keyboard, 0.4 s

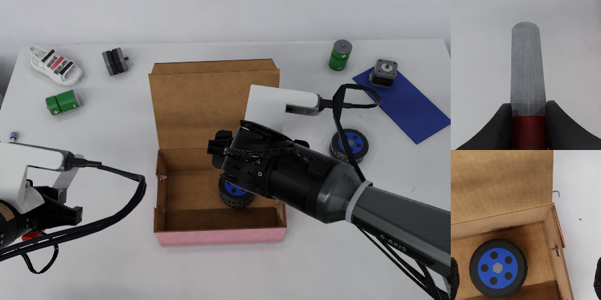R 43 550 303, 9 86 49, 98 1 -18, 83. L -265 539 230, 6 80 60, 99 4 -14, 20. Camera 706, -2 87 49, 100 2 0

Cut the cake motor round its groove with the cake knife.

R> d55 r35 w37 e1 x7 L> x20
